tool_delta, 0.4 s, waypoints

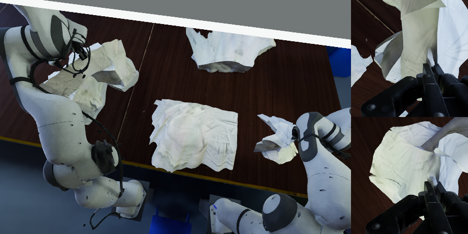R 666 895 246, -1 100 2, -82 -2 58, 10. L -422 595 566, -8 95 31, -56 -30 77, 9. Camera 1218, 0 92 39, 100 0 0

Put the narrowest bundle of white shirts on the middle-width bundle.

R525477349503500559490 L505348432525502560491
